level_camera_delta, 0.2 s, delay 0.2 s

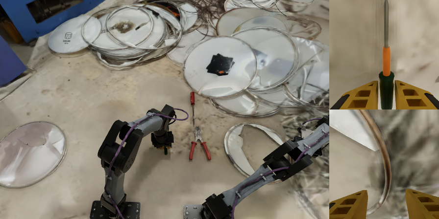R 617 875 356, -1 100 0, 96 1 -29, 42. L 13 911 402, 19 98 -9, 98 -19 5, 15. Camera 945, 1 83 56, 100 -1 0

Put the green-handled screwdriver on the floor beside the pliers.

R500500500500500500501 L504519500503506495485
